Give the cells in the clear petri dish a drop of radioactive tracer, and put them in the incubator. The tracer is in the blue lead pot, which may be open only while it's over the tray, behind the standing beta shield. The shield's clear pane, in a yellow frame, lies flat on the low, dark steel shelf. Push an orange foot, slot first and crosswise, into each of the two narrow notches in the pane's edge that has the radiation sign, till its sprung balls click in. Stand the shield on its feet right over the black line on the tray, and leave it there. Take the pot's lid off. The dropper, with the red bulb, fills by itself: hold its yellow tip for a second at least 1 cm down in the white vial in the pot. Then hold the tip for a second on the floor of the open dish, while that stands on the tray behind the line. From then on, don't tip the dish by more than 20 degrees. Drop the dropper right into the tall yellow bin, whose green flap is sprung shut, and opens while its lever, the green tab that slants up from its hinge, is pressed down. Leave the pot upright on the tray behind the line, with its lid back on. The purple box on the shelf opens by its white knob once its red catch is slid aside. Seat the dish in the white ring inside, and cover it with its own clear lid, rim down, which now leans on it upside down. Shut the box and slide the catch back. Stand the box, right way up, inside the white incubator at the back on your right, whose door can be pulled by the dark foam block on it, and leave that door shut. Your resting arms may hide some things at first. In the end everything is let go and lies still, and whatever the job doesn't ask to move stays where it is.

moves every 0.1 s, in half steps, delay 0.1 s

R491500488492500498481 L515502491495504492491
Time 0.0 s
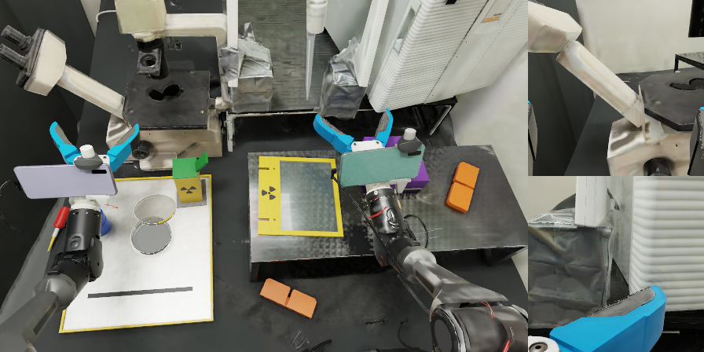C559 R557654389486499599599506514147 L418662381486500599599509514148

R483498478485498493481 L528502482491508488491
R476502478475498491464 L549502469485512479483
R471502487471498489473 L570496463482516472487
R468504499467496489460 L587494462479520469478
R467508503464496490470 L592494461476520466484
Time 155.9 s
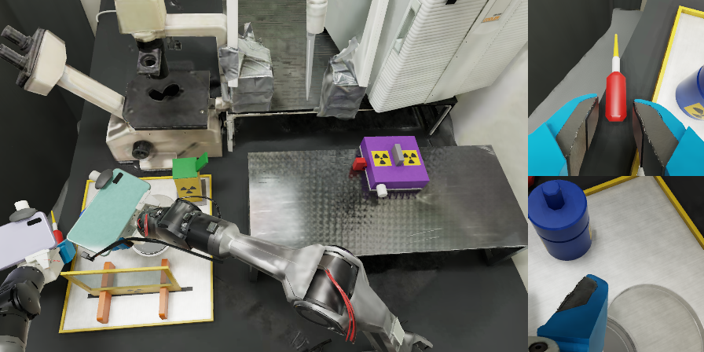C559 R426702331441576526543502590053 L391711326472575559590499543034

R466394521511500523500
R453350530517502534500
R449328534519502538500
R451334533518502535500
R457352528516500531500
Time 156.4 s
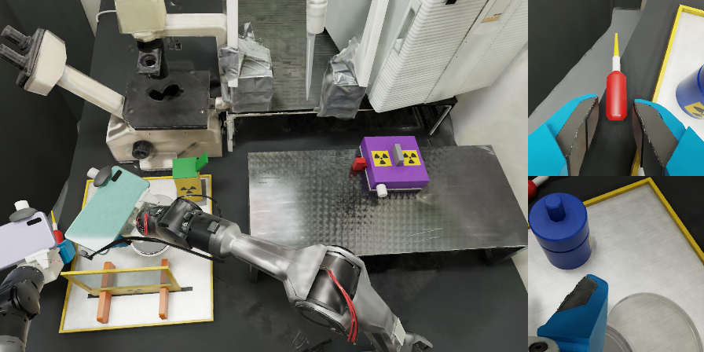C559 R425698332438573528543502590053 L391711326472576559590499543034

R468376522515500526500
R471388520511500523500
R471390520511502523500
R471390520511502523500
R473390521511502523500
R471390520511500523500
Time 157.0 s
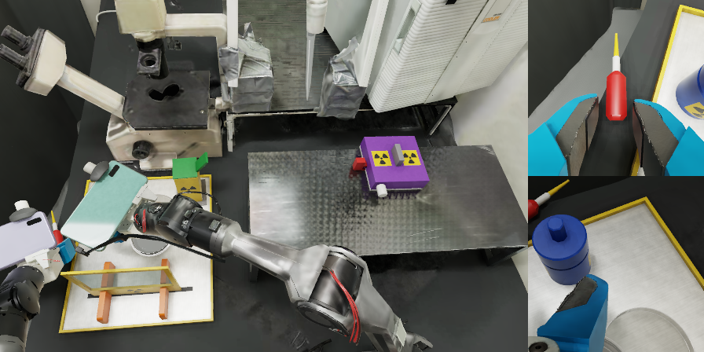C559 R423694333436572529543502590053 L391711326472576559590499543034

R471390520511500523500
R471390520511500523500
R472390518511500523500
R471390517511500523500
R470390519511502523500
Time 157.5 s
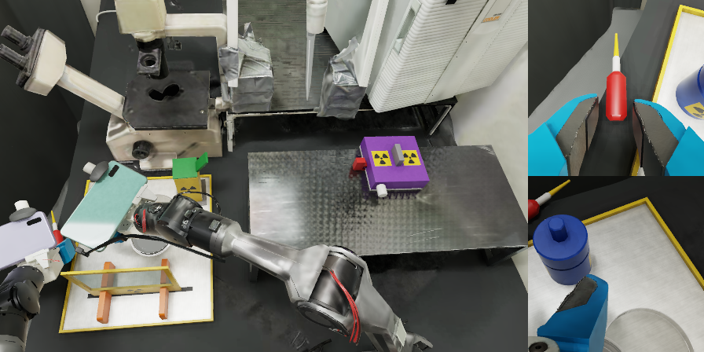C559 R423694333436572529542501591053 L391711326472576559590499543034

R471390520511502523500
R471390520511502523500
R500500500500500500500
hold
R496486502
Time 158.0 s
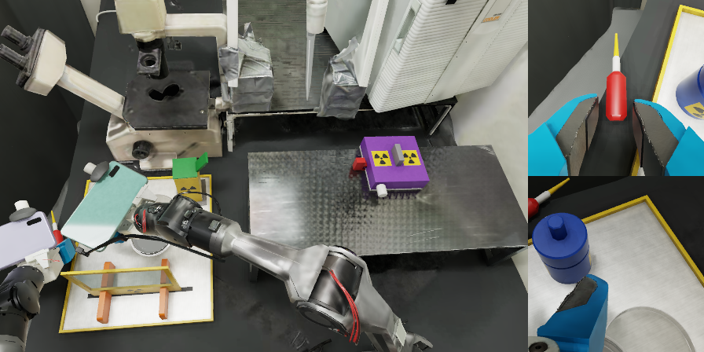C559 R424697333438573528543502590053 L391711326472576559590499543034

R489460507505500508500
R476430513508500514500
R474426515508500517500
R474426515508500517500
R474428515508500517500
R474428515507500516500
R478408512507500516500
R480388514507500516500
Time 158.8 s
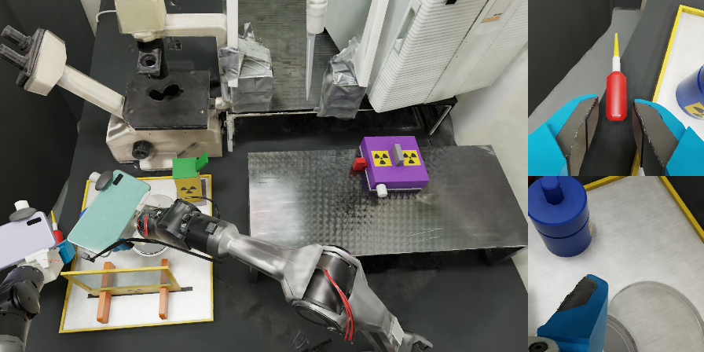C559 R427703331441577526542502591053 L391711326472576559590499543034

R481366512508502517500
R480350514510502518500
R471348520512502526500
R464352525516500531500
R460364527518500535500
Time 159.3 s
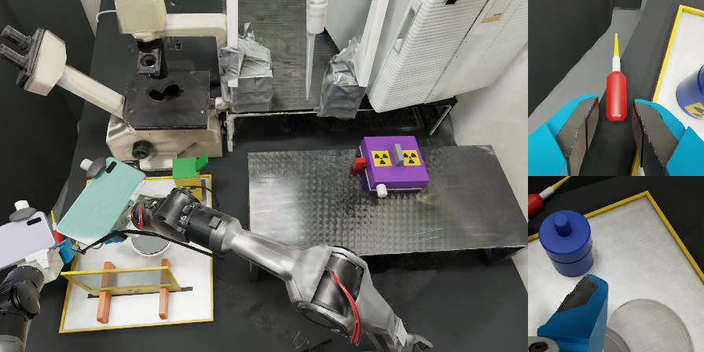C559 R425690332439574527543502590053 L391711326472576559590499543034

R455370531519502538500
R460384527518502535500
R466396524514502530500
R477412519511500523500
R483418516509500520500
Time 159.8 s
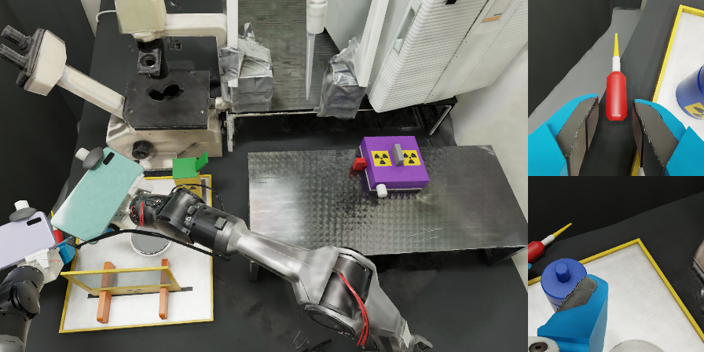C559 R420681335430564532543501590053 L391711326472576559590499543034

R487424513508500517500
R487424510508500517500
R487424510508500517500
R487422510508502517500
R487422510507502516500
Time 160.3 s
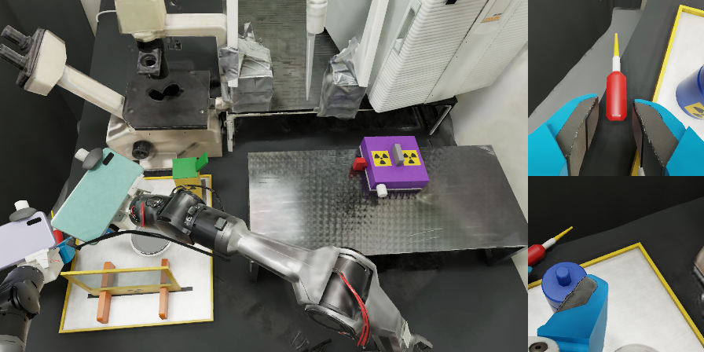C559 R420681335430563532542501591053 L391711326472576559590499543034

R488422512507502516500
R489422514508500517500
R487422513508500517500
R488422512509500515500
R487422510507502516500
